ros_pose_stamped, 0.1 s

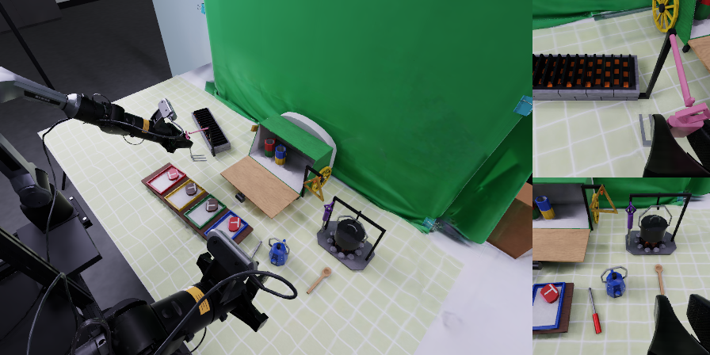R 251 -289 218, 83 2 -56, 3 -100 1, 20. L 396 211 112, 74 -21 -64, -28 -96 0, 22. Camera 125 -444 698, 45 48 -75, 74 -68 0
right_pose: {position: {x: 0.2511, y: -0.2887, z: 0.2177}, orientation: {x: -0.883, y: -0.017, z: -0.469, w: 0.005}}
right_gripper: {position: 0.0199}
left_pose: {position: {x: 0.3961, y: 0.2112, z: 0.1120}, orientation: {x: 0.897, y: -0.125, z: 0.419, w: 0.061}}
left_gripper: {position: 0.0224}

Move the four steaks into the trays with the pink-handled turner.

right_pose: {position: {x: 0.2520, y: -0.2894, z: 0.2147}, orientation: {x: -0.886, y: -0.017, z: -0.463, w: 0.004}}
right_gripper: {position: 0.0203}
left_pose: {position: {x: 0.4019, y: 0.2098, z: 0.1120}, orientation: {x: 0.898, y: -0.126, z: 0.418, w: 0.060}}
left_gripper: {position: 0.0000}
